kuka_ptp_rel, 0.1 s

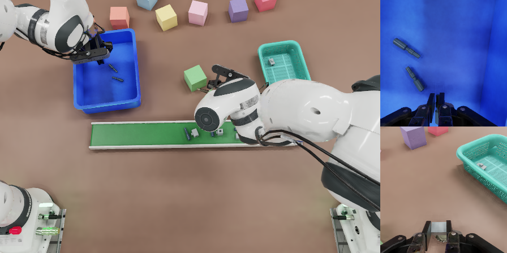R joints 87 36 -34 -122 -54 148 134, 428 -126 39, 65 -27 -71, -40 -92 -2, 23. L joints -11 26 -8 -124 7 151 143, 540 353 35, 1 0 -100, -23 97 0, 8. Camera -86 0 1038, 34 2 -94, 0 -100 -2

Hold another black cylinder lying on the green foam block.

R: PTP_REL {A1 0.24, A2 -0.78, A3 -0.02, A4 -0.10, A5 -0.26, A6 -0.49, A7 -0.49}
R: GRIP(0.4)
L: PTP_REL {A1 -0.90, A2 -1.48, A3 -0.10, A4 0.47, A5 -0.66, A6 -1.97, A7 -4.76}
L: GRIP(0.0)
